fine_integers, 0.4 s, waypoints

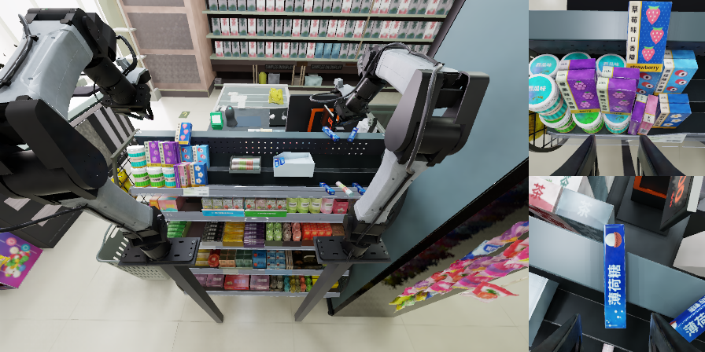R 366 -295 216, 40 14 -91, 34 -94 0, 42. L 276 323 288, 47 1 -88, 0 -100 -1, 26. Camera -246 -11 559, 71 -2 -71, -2 -100 1
36624,-29493,21559,-29557,-5118,-6503,4196,27582,32335,28771,-30403,-10,-7620,2637

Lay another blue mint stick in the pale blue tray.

39001,-28671,16953,-29549,-5130,-6547,4331,27571,32332,28756,-30393,21,-7619,2553
